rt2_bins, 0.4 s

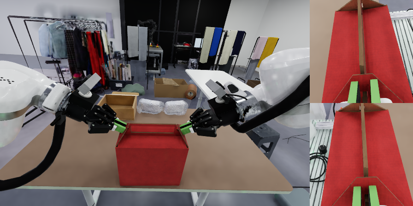R 333 -104 238, -2 87 -50, 100 2 0, 11. L 328 111 240, 2 -87 -50, -100 -2 0, 16. Camera -19 17 532, 87 -3 -49, -1 -100 6

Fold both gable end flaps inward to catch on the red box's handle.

0 128 128 129 128 128 128 220 128 128 128 128 128 128 209
